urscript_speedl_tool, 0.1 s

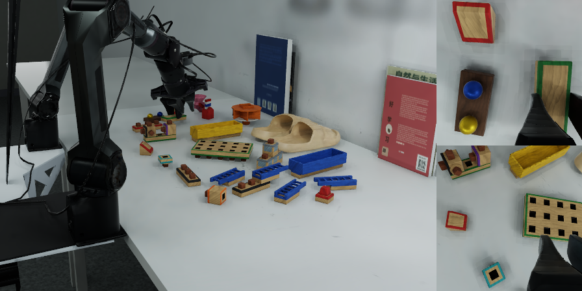R -77 297 1256, 23 76 61, 97 -21 -11, 21. L -142 415 1652, 9 98 17, 79 4 -62, 31. Camera 451, 0 30 95, 100 -1 0

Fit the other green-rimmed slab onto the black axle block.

speedl(in_tool([0.003, 0.003, -0.006, -0.01, 0.03, 0.01]), a=5) # right
rq_move(203) # right
speedl(in_tool([-0.098, 0.073, -0.167, -0.07, 0.00, 0.37]), a=5) # left
rq_move(255) # left
